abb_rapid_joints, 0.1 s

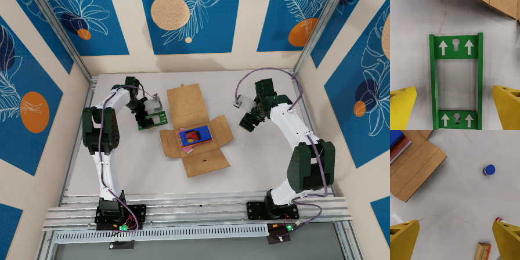R joints 8 89 71 -46 -6 -49, 366 -238 145, 42 16 -89, 78 -56 27, 87. L joints -4 125 96 -52 19 69, 447 218 38, 12 -33 -93, -96 -27 -3, 92. Camera -170 -9 956, 50 1 -86, -2 -100 -2
T_ROB_R: MoveAbsJ [8.3,88.7,70.7,-45.6,-5.8,-48.6], vmax, fine, tool0;
T_ROB_R: g_MoveTo 87.1;
T_ROB_L: MoveAbsJ [-4.4,125.0,96.3,-52.0,18.7,68.9], vmax, fine, tool0;
T_ROB_L: g_MoveTo 92.2;

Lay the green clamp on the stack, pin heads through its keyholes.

T_ROB_R: g_MoveTo 87.5;
T_ROB_L: MoveAbsJ [-4.3,127.6,96.3,-51.5,18.6,68.4], vmax, fine, tool0;
T_ROB_L: g_MoveTo 93.0;
